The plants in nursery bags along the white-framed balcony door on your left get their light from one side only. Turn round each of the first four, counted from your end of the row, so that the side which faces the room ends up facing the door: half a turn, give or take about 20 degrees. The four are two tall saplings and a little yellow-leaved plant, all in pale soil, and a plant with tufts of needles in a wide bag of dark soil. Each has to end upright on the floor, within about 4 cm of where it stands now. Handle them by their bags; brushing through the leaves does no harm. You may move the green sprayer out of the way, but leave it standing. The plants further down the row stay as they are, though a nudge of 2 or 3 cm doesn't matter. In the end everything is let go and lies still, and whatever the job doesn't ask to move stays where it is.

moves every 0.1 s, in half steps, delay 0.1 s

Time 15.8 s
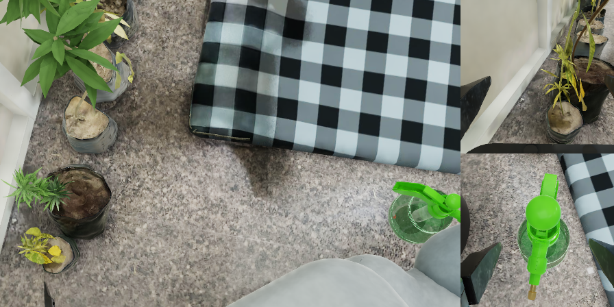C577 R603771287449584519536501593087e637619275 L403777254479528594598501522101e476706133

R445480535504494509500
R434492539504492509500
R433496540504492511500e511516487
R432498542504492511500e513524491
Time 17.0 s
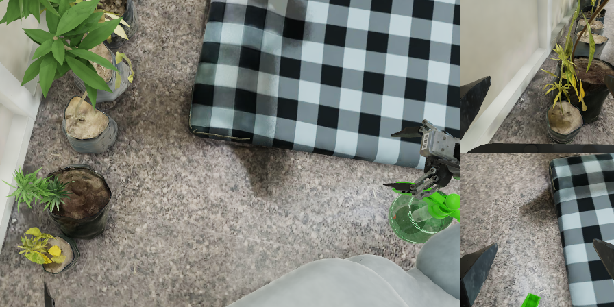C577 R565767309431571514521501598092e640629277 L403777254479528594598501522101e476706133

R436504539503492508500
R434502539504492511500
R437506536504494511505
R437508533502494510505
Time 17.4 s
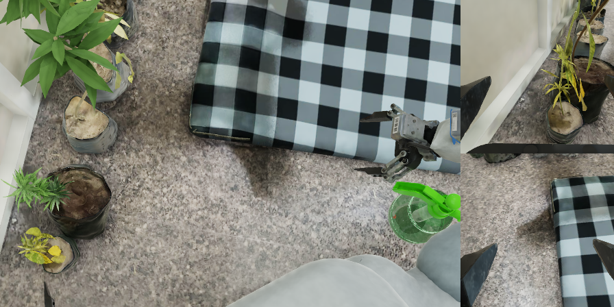C577 R554768315426567511516501599092e640637281 L403777254479528594598501522101e476706133

R436508530503492508500
R434510530503492508500
R434512525502492510500
R435514523502492510500
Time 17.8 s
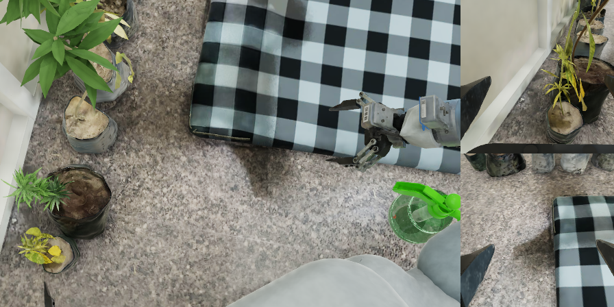C577 R540771320422562507510501599096e639648287 L403777254479528594598501522101e476706133

R435516523502492510500
R433516522502492510500
R436516522502494510500
R436516522502494510500
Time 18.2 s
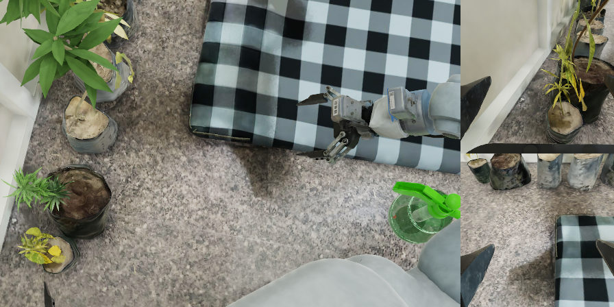C577 R526774324417556503504501600096e635659294 L403777254479528594598501522101e476706133

R434516521502492510500
R434514521502492510500e473564518
R433514522502494510500e470564514
R437520520499494511500
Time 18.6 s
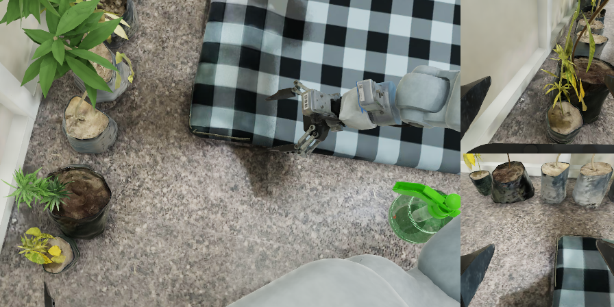C577 R512777327413550498498500600096e629671299 L403777254479528594598501522101e476706133

R443518516500494509500
R464510518
R470506514500496504505
R470508512500496504505
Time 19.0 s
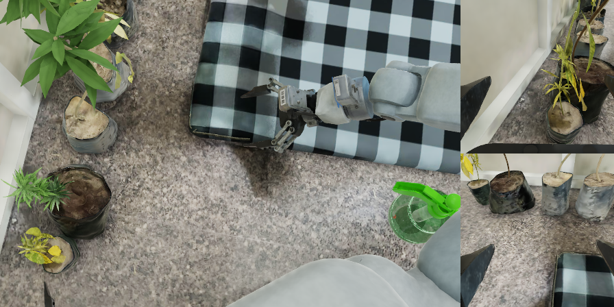C577 R502780329411545495494500600097e623681302 L403777254479528594598501522101e476706133

R469506513502498505500
R475504510500498504500
R479504510501498503500
R484502510
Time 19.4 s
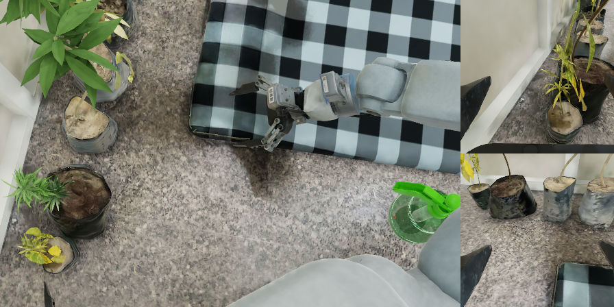C577 R497782331410542493492501600101e619685304 L403777254479528594598501522101e476706133

R486502506501498503500
R486502506
R487502509501498503500
R487500509
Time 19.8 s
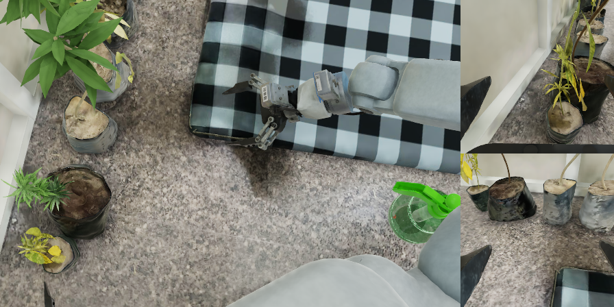C577 R494783331409541491491500600101e617688305 L403777254479528594598501522101e476706133

R492500507
R496498504e501508494
Re502508492
hold
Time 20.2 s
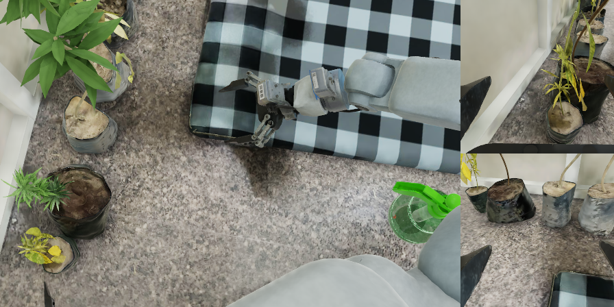C577 R492783332409540491490500600101e615689305 L403777254479528594598501522101e476706133

hold
hold
hold
R473510500499506497500
R444518501500512496500
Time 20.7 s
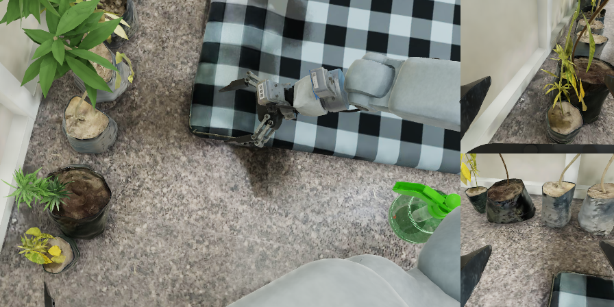C577 R491785334409542494493500600101e614691305 L403777254479528594598501522101e476706133

R428514491500512496500
R430514492498514495500
R431516495498514495500
R432514493500512496500
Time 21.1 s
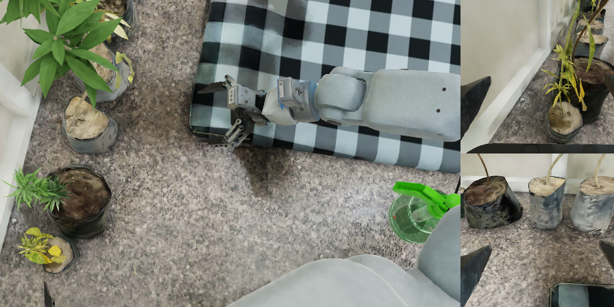C577 R478788334411546502502500600101e610696306 L403777254479528594598501522101e476706133

R432514493500512496500e466542492
R429516494498514495500e461546489
R430514496497514496500
R432514497499514497500
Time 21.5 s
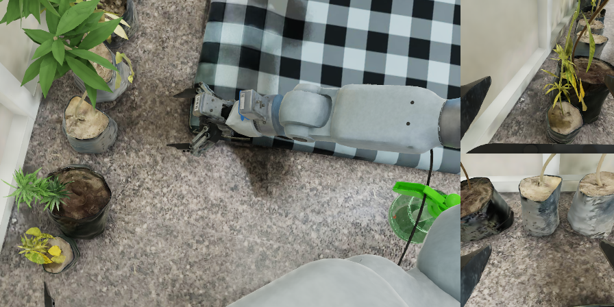C577 R464792333414550511512500599101e602704305 L403777254479528594598501522101e476706133

R434518503500516496500
R436518499498514495500
R436518499498514495500
R434518503498514495500
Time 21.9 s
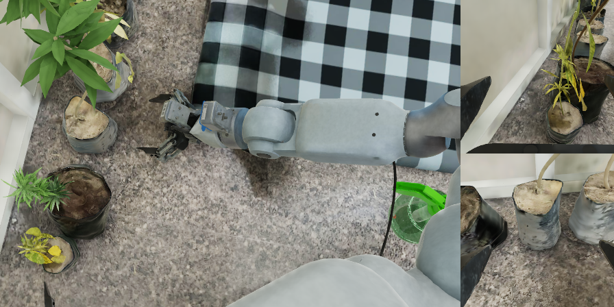C577 R449797333418554521524500597101e590712304 L403777254479528594598501522101e476706133

R438516503498512495500
R462508505499508497500e464526487
R470506507499508497500e472522484
R473512504499510497500
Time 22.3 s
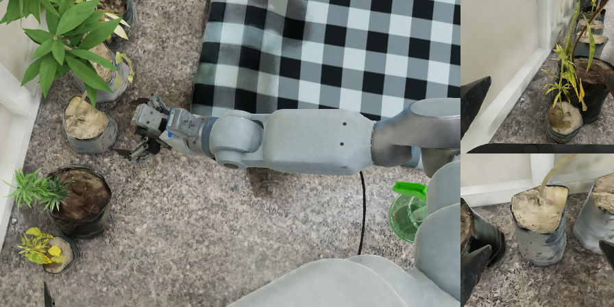C577 R440799333421556525530500595101e581718302 L403777254479528594598501522101e476706133

R469508500498506499500
R477510502499506497500
R483506507501506498500
R483502503
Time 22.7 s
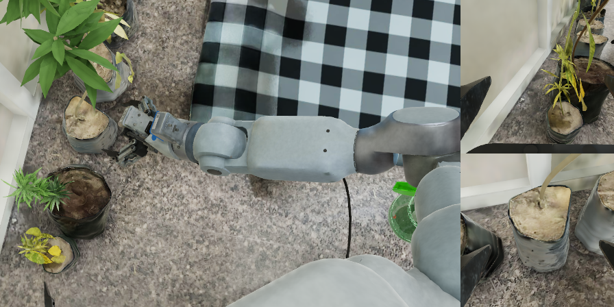C577 R435801333423557528535500594101e575721300 L403777254479528594598501522101e476706133

R487504504499504497500
R487502504
R485498504
R487500507500504500500
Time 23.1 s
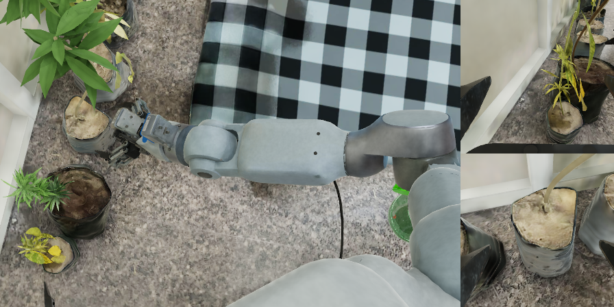C577 R432802333424558529537501593101e572722299 L403777254479528594598501522101e476706133

R493500505
R496498503
hold
hold
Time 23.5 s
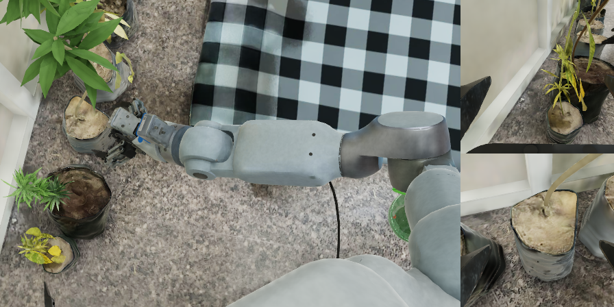C577 R431802333425558530538501593101e568723299 L403777254479528594598501522101e476706133

hold
R479516512
R456534521
R454534522
R462536521
R464536522
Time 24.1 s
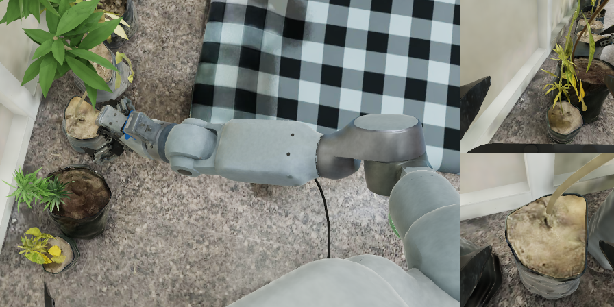C577 R422809337425558530538501592101e558724298 L403777254479528594598501522101e476706133

R463534520
R468530520
R479522516
R491510509501500498460
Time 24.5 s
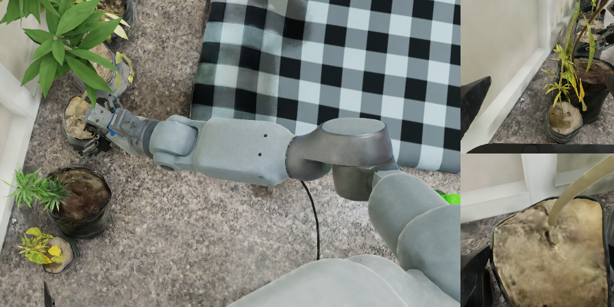C577 R415814340425558530538501592101e549724297 L403777254479528594598501522101e476706133

R500504504503500499460
R498500499502498501460
R500500500500500500460
R500500500501500498460
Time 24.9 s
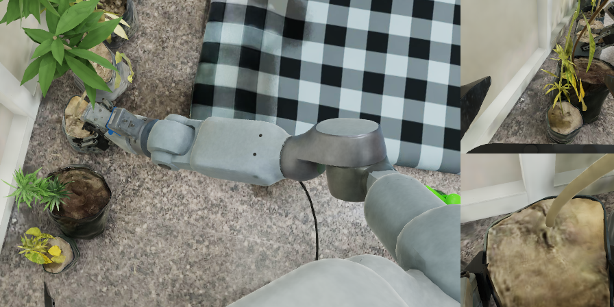C577 R415814340425558531538501592073e547724296 L403777254479528594598501522101e476706133

R500500500501500498460
R500500500500500500460
hold
hold
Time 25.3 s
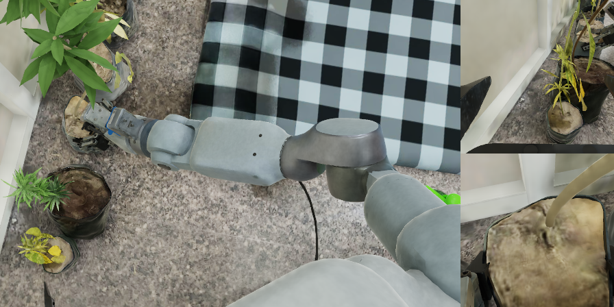C577 R415814340425558531538501592072e547724297 L403777254479528594598501522101e476706133

R500486500
R500470500
R496456500
R485444499
R475448496501498507490
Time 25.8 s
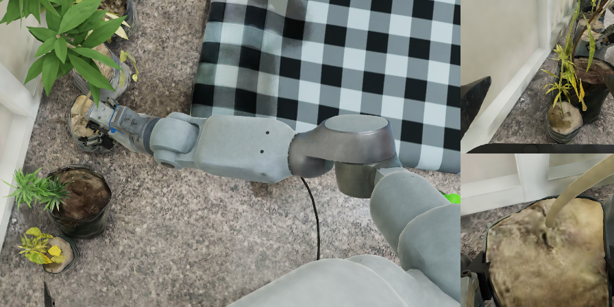C577 R418813340427561531539500592072e550723298 L403777254479528594598501522101e476706133

R474460498501498507490
R479470505502498505490
R481472506504498506490
R479472505504500506490
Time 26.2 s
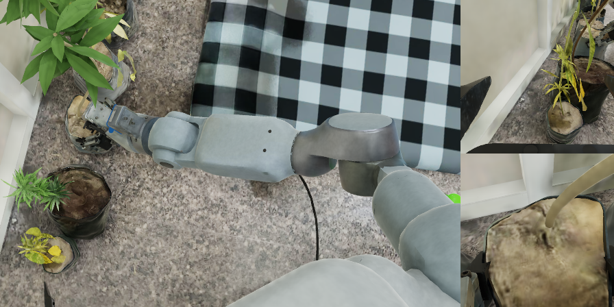C577 R418811339427561530538500592072e552723298 L403777254479528594598501522101e476706133

R482474504502500505490
R481474502
R479474501502498505490
R479474503502498505490
